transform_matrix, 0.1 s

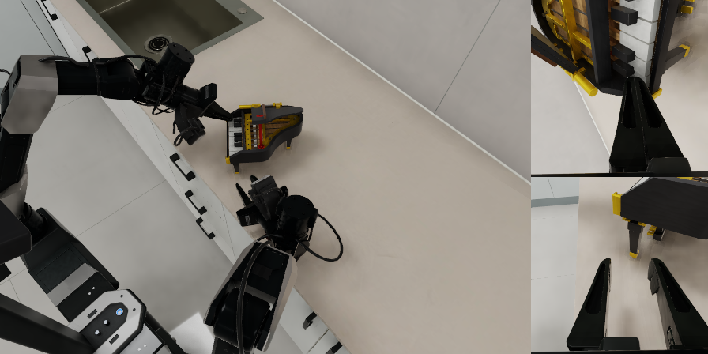R 379 -91 54, 32 93 -15, 95 -33 -1, 29. L 476 47 92, 56 -55 -63, -43 46 -78, 0. Camera 96 -385 750, 40 33 -85, 63 -77 -1
right matrix: 0.055 0.946 0.321 0.379 0.141 -0.325 0.935 -0.091 0.989 -0.006 -0.151 0.054; gripper: 0.029
left matrix: -0.714 -0.426 0.555 0.476 -0.699 0.460 -0.547 0.047 -0.023 -0.779 -0.626 0.092; gripper: 0.000

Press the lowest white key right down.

right matrix: 0.055 0.945 0.321 0.379 0.141 -0.326 0.935 -0.091 0.989 -0.006 -0.151 0.054; gripper: 0.030
left matrix: -0.715 -0.438 0.546 0.475 -0.699 0.468 -0.540 0.048 -0.019 -0.768 -0.641 0.086
